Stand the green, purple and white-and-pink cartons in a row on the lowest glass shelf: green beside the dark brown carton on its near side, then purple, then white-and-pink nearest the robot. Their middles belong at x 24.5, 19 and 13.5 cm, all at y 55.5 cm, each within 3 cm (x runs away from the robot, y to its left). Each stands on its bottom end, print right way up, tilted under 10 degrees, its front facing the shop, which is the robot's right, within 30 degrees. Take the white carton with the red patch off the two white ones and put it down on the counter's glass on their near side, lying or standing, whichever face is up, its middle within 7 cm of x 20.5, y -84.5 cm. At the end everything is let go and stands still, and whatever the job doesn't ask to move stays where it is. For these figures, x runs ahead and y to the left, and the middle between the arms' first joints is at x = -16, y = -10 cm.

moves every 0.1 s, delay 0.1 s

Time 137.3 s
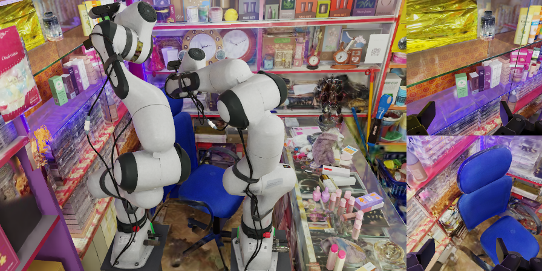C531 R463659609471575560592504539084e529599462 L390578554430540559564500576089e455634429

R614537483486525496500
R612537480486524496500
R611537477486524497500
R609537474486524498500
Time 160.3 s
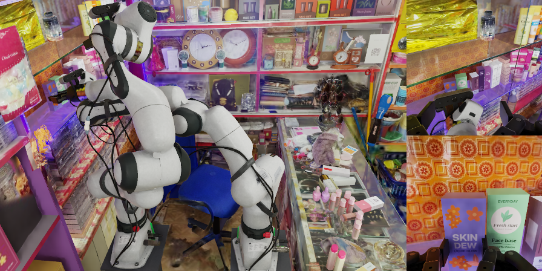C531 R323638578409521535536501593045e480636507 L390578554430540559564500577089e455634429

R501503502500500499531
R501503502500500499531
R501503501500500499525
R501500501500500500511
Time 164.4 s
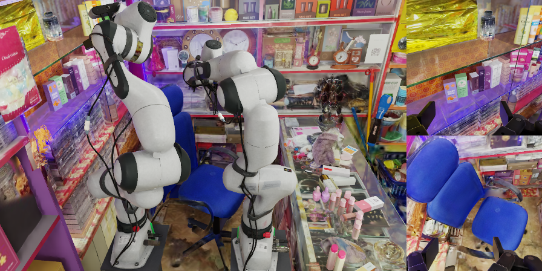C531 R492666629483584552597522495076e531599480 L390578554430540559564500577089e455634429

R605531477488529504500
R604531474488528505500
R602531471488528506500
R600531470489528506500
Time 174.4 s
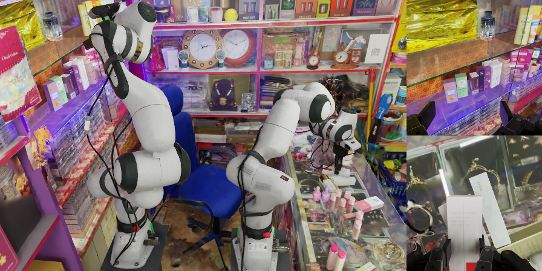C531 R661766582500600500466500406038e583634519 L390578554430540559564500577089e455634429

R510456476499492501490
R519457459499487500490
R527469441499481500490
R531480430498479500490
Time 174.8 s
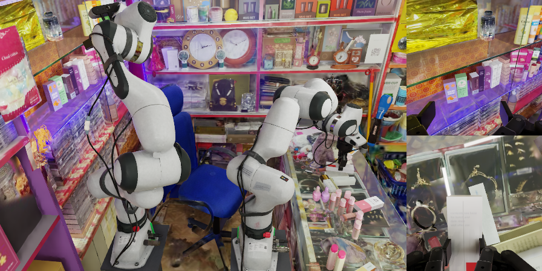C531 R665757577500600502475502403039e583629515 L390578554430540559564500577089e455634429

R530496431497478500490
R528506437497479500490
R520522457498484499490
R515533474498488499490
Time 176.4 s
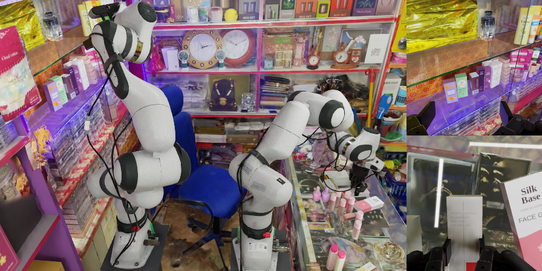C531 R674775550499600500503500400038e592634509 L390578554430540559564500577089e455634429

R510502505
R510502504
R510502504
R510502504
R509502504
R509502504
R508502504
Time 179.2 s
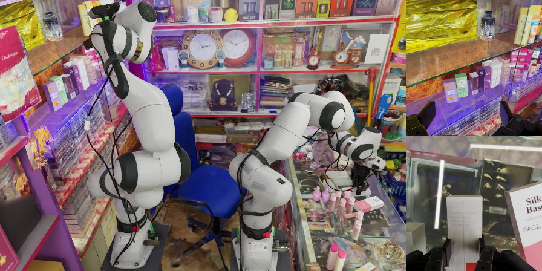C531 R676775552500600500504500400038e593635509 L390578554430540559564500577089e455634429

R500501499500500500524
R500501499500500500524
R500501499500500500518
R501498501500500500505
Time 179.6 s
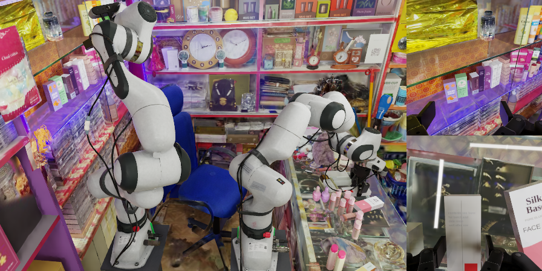C531 R676776551499600499504499400060e594636509 L390578554430540559564500577089e455634429

R501495502
R501494502
R500495501
R499496500
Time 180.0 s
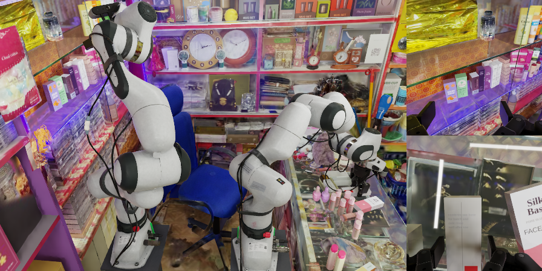C531 R676777551500600499504500400062e594636509 L390578554430540559564500577089e455634429

R499496500
R499496500
R499496500
R499487500
R499478500
R499459499
R497442498
R500431487500497503523
R501427476499494505523
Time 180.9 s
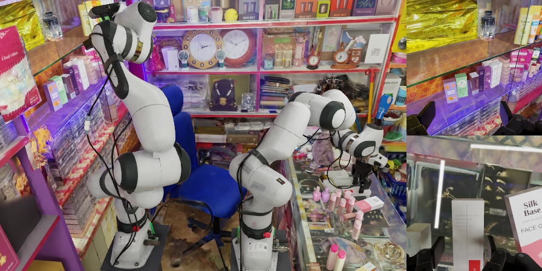C531 R678770552499600500504500400062e593634508 L390578554430540559564500577089e455634429

R507442459499488509523
R512459447499483512510
R515481443498481513500
R516496445498481513500
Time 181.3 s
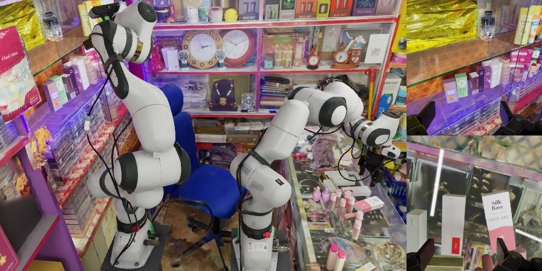C531 R681753541490600497515499401085e592628501 L390578554430540559564500577089e455634429

R510513463499485510500
R504525480499489507500
R499529496500492504500
R495526504500494503500
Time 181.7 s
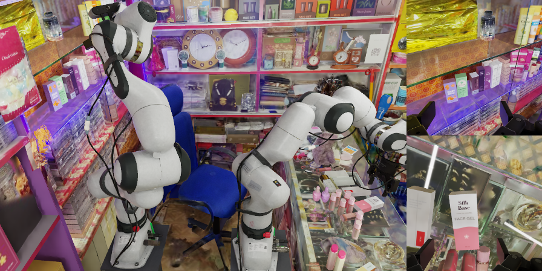C531 R684756526481598494527499404085e597631497 L390578554430540559564500577089e455634429

R497514507501496501500
R500504506501497500500
R502497505501498499500
R503495504501498498500
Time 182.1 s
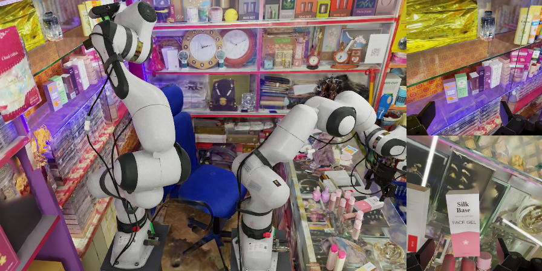C531 R683762527479597492529499404085e599635498 L390578554430540559564500577089e455634429

R502496504501498499500
R501496503
R500497503
R500497503
R500497503
R500497503
R500497503
R500497503
R499497503
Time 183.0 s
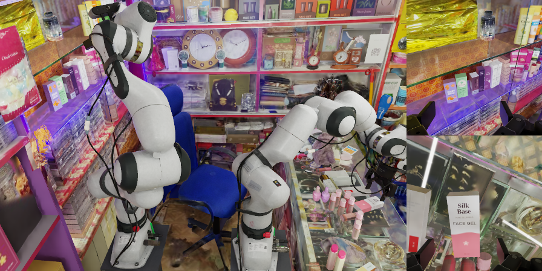C531 R683761527479598492530499405085e599635498 L390578554430540559564500577089e455634429

R499498503
R499498502
R499498502
R499498502
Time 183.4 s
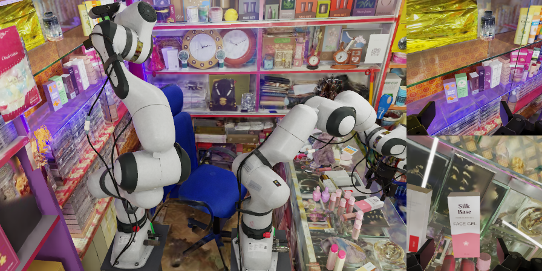C531 R683761527479598493531499405085e599635499 L390578554430540559564500577089e455634429

R498498502
R496509502501499499500
R494521501
R492532500501498499500
R490541499
R490539499
R492532500
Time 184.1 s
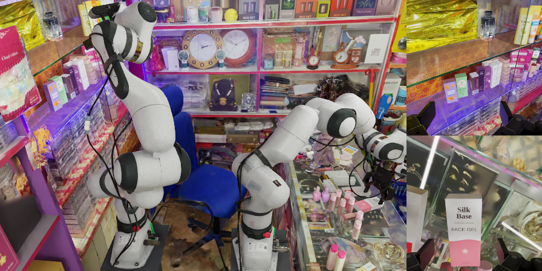C531 R682769527480598492533499406085e600637499 L390578554430540559564500577089e455634429

R494519501
R496509502
R497502503
R497500503
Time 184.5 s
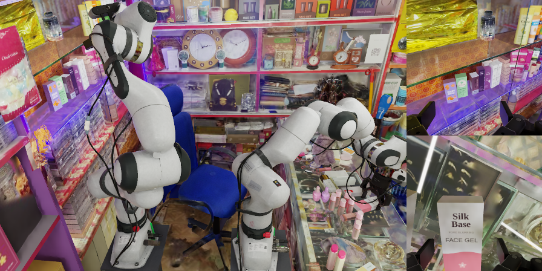C531 R681775526480598492533499406085e602640500 L390578554430540559564500577089e455634429

R497500503
R497500503
R497500502
R497500502
R497500502
R496500502
R496500502
R496500502
R496500502
R496500502501501500460
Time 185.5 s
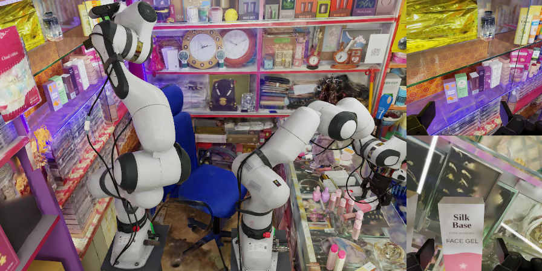C531 R681775527480598492534499406085e602640500 L390578554430540559564500577089e455634429

R496500501501501500460
R496500501501501500460
R497499501501501500460
R497499500501501500460
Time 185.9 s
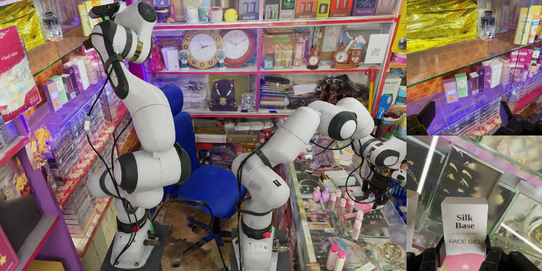C531 R681775527481598492534499406050e602640500 L390578554430540559564500577089e455634429

R497500500501501501460
R497499500501501501460
R497499500501501501460
R497499500
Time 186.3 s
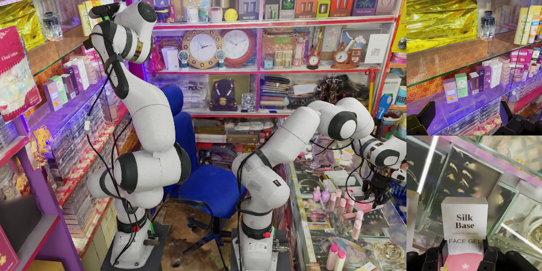C531 R681775527481598492534499406047e602640500 L390578554430540559564500577089e455634429

R497499500
R497499500
R497499500
R497500500
R497500500
R497500499
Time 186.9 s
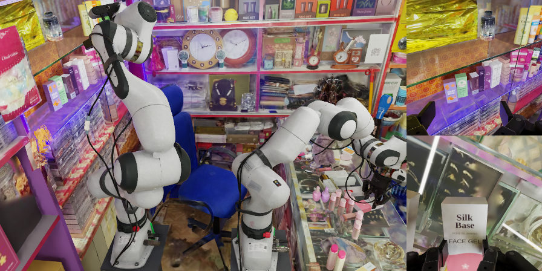C531 R681775527480598493533500406047e602640500 L390578554430540559564500577089e455634429

R497500499
R497500499
R497500499
R497500499
R497500499
R497500499
R497500499
R497500499
R497500499
R497500499
R498500500
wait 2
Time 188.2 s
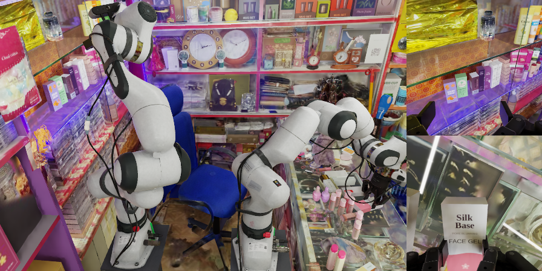C531 R681775527480598493533500406047e602639500 L390578554430540559564500577089e455634429

hold
R500493500
R500487500
R500473500
R502460500
R504442500
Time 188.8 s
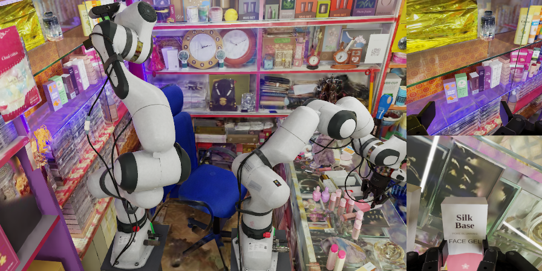C531 R679773527479597493533500406047e601638500 L390578554430540559564500577089e455634429

R505430500
R502417502
R498410505500499497490
R486412520500495495490
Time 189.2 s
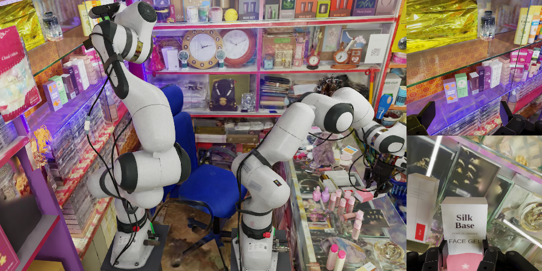C531 R680755528478597494533502406047e595630498 L390578554430540559564500577089e455634429

R474416534500491494490
R461431548500487492490
R453443557500484491490
R448457562501483490490
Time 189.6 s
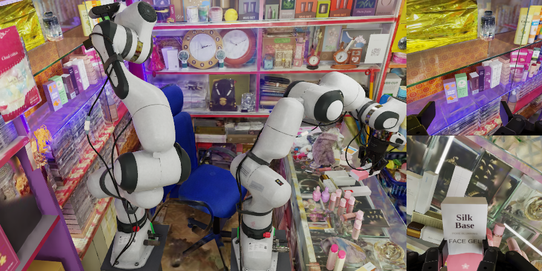C531 R671732541482598496542504409047e584618497 L390578554430540559564500577089e455634429

R449466564501483489490
R452474565503483488490
R454478566503483488490
R454479565505483488490
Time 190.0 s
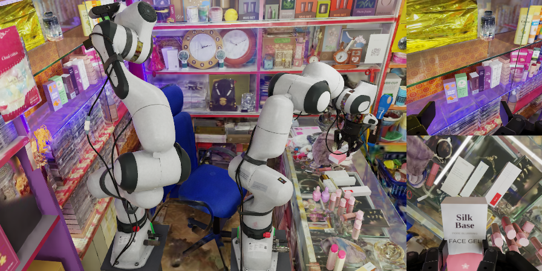C531 R651722563487599497559505419047e571611497 L390578554430540559564500577089e455634429

R453478565506483488490
R450476562507483487490
R447474560508483487490
R442471556509483487490
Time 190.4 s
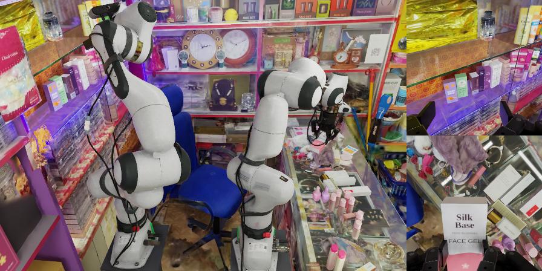C531 R632719584493600502574506433047e563608498 L390578554430540559564500577089e455634429

R439470554511484488490
R437468550512484488490
R435468548513484488490
R433467546514485489490
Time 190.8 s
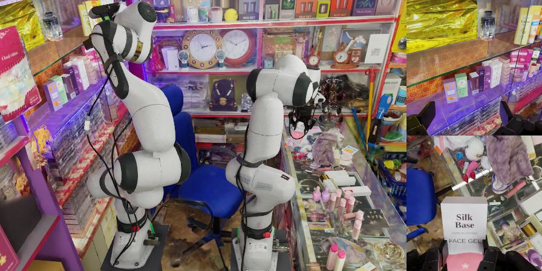C531 R609713601499599512585507448047e554605496 L390578554430540559564500577089e455634429

R430466545514485490490
R428465543515485491490
R426464543516485492490
R424464542517486493490
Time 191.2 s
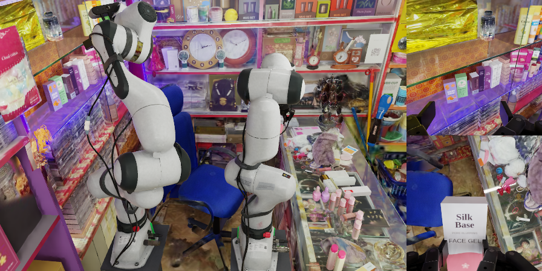C531 R585707614503597524593506465047e547602492 L390578554430540559564500577089e455634429

R423463541518486495490
R421462540518486496490
R419461539518486497490
R418461539519486497490
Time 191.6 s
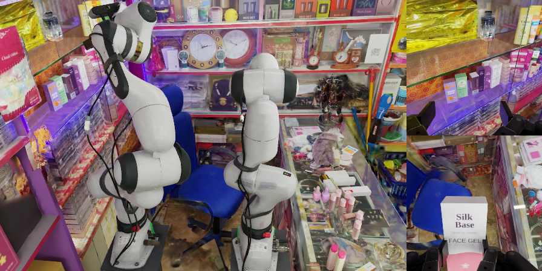C531 R559700625501592538598506481047e541601489 L390578554430540559564500577089e455634429

R417460538519486498490
R416460537519486499490
R415460536519486500490
R413459535519486501490
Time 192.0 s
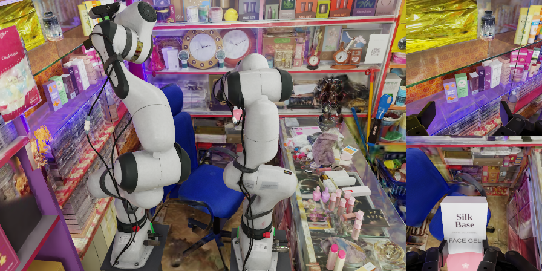C531 R532692634496585553600506498047e537601489 L390578554430540559564500577089e455634429

R412460535519486502490
R410461535518486502490
R409463536518485503490
R407462536518485504490
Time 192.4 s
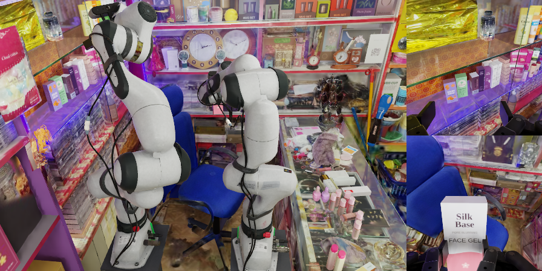C531 R506683639486576564599506515047e534601490 L390578554430540559564500577089e455634429

R405461537518485505490
R403460533518485505490
R401459530517485506490
R400458523516484508490
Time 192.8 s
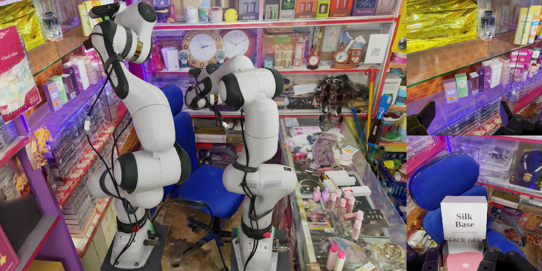C531 R478676643474565571595504531047e532603495 L390578554430540559564500577089e455634429

R401457519516484508490
R403456511515484508490
R403456504515484508490
R405455492514484508490
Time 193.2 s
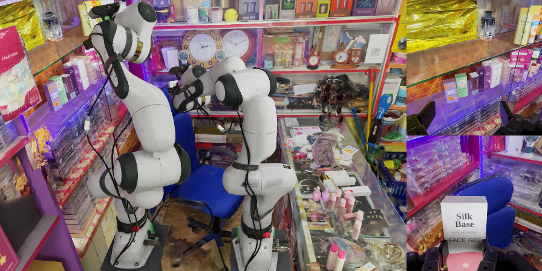C531 R450667642459555573588505547047e528605500 L390578554430540559564500577089e455634429

R407455483514483508490
R413456471512484507490
R419456462511485507490
R426457453509486506490
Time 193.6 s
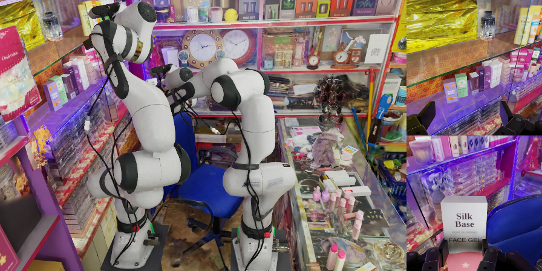C531 R423660632444546569579504561047e524607502 L390578554430540559564500577089e455634429

R431457445508486505490
R435456439508487505490
R439454435508487505490
R442455432507488504490
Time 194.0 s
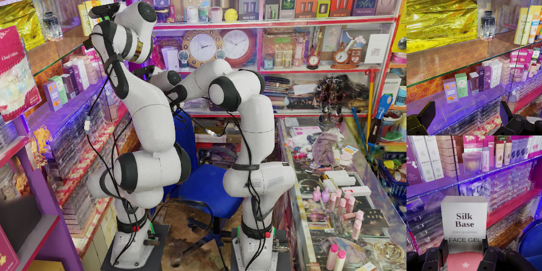C531 R401653613433540562569504572047e521606499 L390578554430540559564500577089e455634429

R443456429506488504490
R444457429506488505490
R443458430505489505490
R441459434505489506490
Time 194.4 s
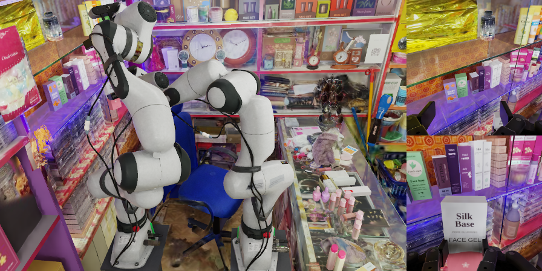C531 R382645590424537553558502582047e518605493 L390578554430540559564500577089e455634429

R438458437505490507490
R430457442505490508490
R423458447505490508490
R416464459505490509490
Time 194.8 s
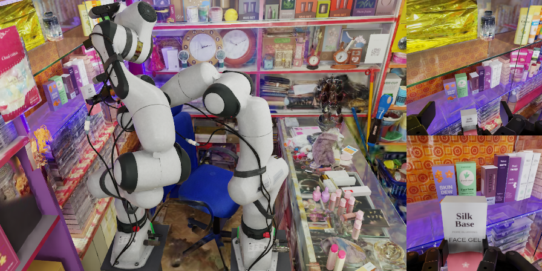C531 R365639568417533545548501588047e512605488 L390578554430540559564500577089e455634429

R410472472505491509490
R414483495504494508490
R420490512504496508490
R434492521504498507490
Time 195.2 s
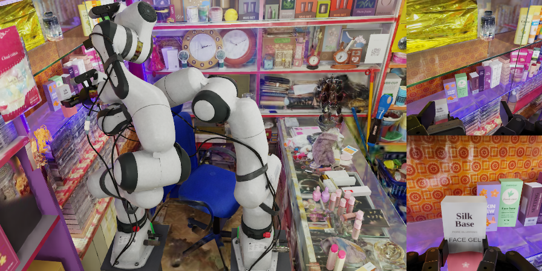C531 R345634555412528538540501592047e501610488 L390578554430540559564500577089e455634429

R447490523504499507490
R463487519503500506490
R475483513502500505490
R483482508502500504490
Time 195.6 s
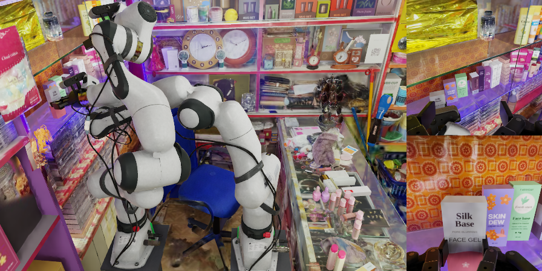C531 R333636559411524537539501592047e490618493 L390578554430540559564500577089e455634429

R488482505502500503490
R490484505502500503490
R490486505501500503490
R491487505
